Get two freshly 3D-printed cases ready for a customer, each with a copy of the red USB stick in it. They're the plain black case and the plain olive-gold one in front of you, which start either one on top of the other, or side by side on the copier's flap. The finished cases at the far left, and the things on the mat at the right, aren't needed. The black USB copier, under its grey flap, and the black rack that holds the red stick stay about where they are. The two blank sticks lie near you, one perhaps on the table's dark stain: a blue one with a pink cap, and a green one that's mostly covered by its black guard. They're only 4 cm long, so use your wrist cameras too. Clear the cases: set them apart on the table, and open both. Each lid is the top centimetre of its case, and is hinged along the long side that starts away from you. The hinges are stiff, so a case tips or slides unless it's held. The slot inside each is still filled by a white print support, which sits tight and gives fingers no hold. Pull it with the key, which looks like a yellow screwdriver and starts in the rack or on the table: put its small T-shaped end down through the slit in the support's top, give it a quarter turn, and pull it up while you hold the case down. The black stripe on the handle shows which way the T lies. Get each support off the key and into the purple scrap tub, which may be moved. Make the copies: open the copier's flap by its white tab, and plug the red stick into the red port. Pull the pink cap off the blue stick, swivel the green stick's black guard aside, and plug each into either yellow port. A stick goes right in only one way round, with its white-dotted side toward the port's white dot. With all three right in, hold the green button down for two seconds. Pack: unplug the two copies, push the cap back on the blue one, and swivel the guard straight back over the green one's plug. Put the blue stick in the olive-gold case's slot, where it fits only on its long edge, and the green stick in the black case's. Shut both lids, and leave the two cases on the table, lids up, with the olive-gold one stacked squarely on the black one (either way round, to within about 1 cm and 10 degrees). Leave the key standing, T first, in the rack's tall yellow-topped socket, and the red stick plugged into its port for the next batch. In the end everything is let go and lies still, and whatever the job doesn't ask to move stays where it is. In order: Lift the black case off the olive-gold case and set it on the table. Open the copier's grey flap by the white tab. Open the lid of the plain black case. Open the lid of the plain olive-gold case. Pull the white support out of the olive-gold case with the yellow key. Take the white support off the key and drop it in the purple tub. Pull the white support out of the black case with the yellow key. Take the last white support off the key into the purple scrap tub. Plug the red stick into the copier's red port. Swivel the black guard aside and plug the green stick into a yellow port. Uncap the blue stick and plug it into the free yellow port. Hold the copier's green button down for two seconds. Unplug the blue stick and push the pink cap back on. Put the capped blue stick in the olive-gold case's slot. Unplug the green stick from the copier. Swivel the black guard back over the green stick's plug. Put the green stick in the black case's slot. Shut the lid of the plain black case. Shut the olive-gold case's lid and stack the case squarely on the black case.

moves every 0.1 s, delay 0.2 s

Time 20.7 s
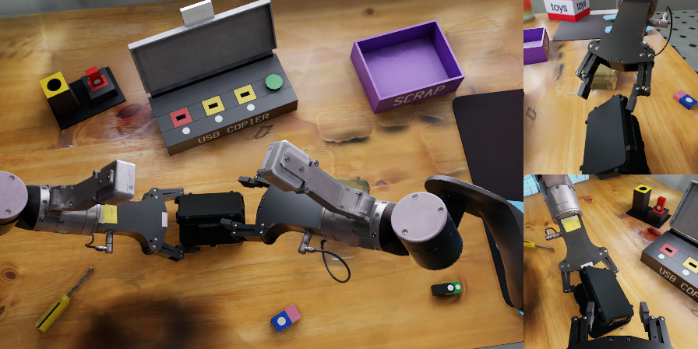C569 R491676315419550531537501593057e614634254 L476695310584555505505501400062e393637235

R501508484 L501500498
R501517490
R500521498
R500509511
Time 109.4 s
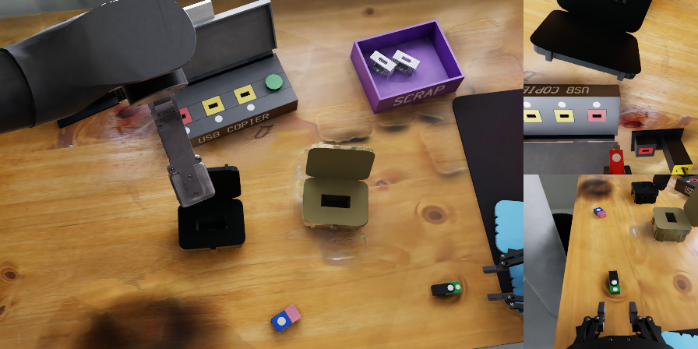C569 R577691288409541497497501600030e631610234 L463670352483591537409500459018e417578282

L509510499
L507508499e511497504
L505506500e510495503
L503502501
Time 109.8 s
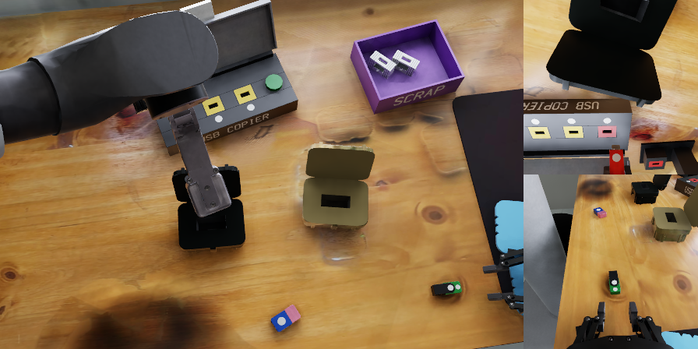C569 R577691288409541497497501600030e631610234 L467676350484592537408500460018e420579284

L504502501
L505504500
L505505500
L503503500
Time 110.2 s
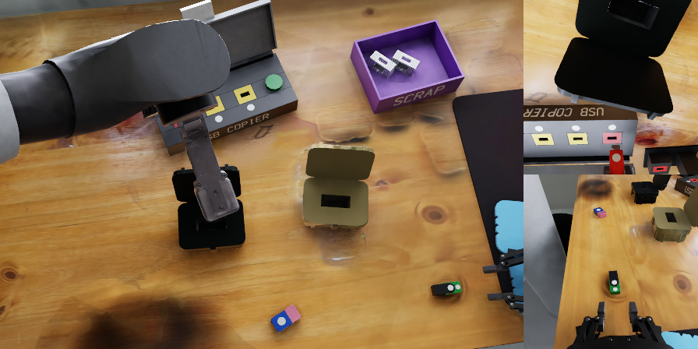C569 R577691288409541497497501600030e631610234 L469677350483591537408500460018e422579285

hold
hold
hold
hold
